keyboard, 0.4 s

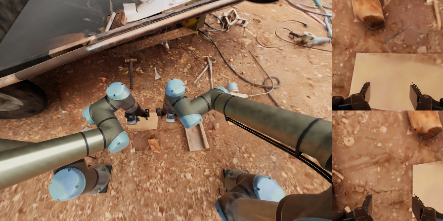R -11 665 268, -14 99 0, -99 -14 1, 60. L -170 666 260, 10 100 1, -99 10 -11, 60. Camera 759, -2 90 43, 100 2 0

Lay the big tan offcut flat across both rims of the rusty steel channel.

R> a70 f25 w5 e1 x1 L> a73 f26 w10 e2
